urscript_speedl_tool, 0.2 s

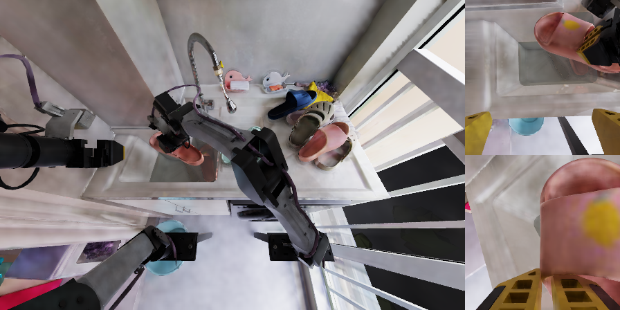R -263 445 283, -65 76 -1, 43 37 82, 7. L -357 307 180, 1 87 49, 100 -1 -1, 94. Camera 556, 0 87 49, 100 0 0

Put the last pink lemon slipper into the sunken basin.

speedl(in_tool([-0.089, 0.115, 0.234, 0.00, -0.06, 0.01]), a=5) # right
rq_move(255) # right
speedl(in_tool([0.000, 0.000, 0.000, 0.00, 0.00, 0.00]), a=5) # left
rq_move(1) # left
